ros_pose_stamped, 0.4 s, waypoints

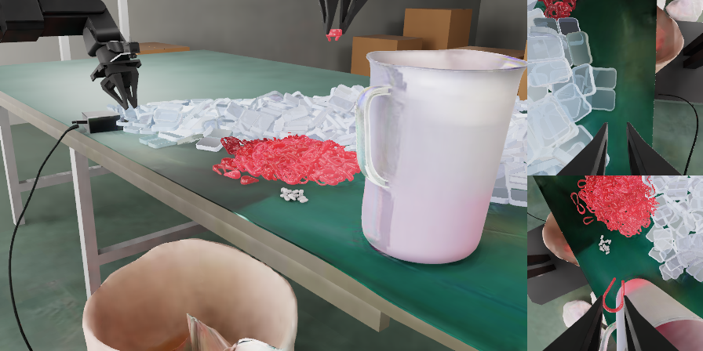R 417 -182 287, 14 27 -95, 90 -43 1, 21. L 366 390 87, 6 -55 -83, -100 -10 0, 19. Camera -161 -726 337, 60 73 -33, 77 -63 1
right_pose: {position: {x: 0.4167, y: -0.1821, z: 0.2867}, orientation: {x: -0.833, y: -0.530, z: -0.136, w: 0.079}}
right_gripper: {position: 0.0205}
left_pose: {position: {x: 0.3664, y: 0.3898, z: 0.0865}, orientation: {x: 0.710, y: -0.643, z: 0.213, w: 0.193}}
left_gripper: {position: 0.0195}

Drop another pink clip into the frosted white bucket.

right_pose: {position: {x: 0.4397, y: -0.2608, z: 0.2983}, orientation: {x: -0.821, y: -0.554, z: -0.117, w: 0.076}}
right_gripper: {position: 0.0155}
left_pose: {position: {x: 0.3664, y: 0.3898, z: 0.0865}, orientation: {x: 0.709, y: -0.643, z: 0.214, w: 0.193}}
left_gripper: {position: 0.0194}
